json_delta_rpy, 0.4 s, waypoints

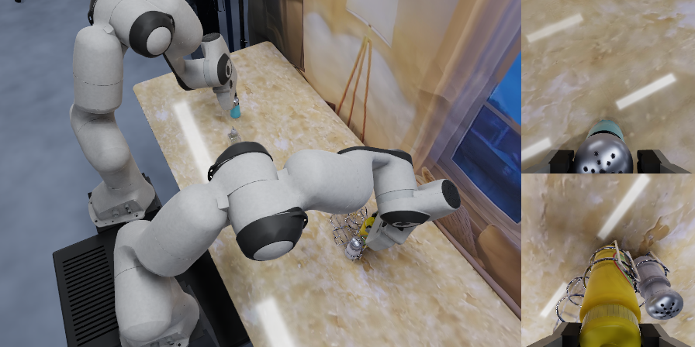R 619 -270 134, -23 35 -91, -83 -55 0, 37. L 477 430 87, 18 -11 -98, -50 -87 0, 44. Camera 117 -565 1082, 25 52 -82, 90 -44 -1

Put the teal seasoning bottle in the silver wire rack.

{"right": {"position": {"x": -0.4, "y": 0.3, "z": 0.7}, "rotation": {"roll": 0.0, "pitch": 0.0, "yaw": 0.1}, "grip": 0.67}, "left": {"position": {"x": 0.9, "y": 1.8, "z": -2.0}, "rotation": {"roll": 0.3, "pitch": 0.0, "yaw": 0.6}, "grip": 0.33}}
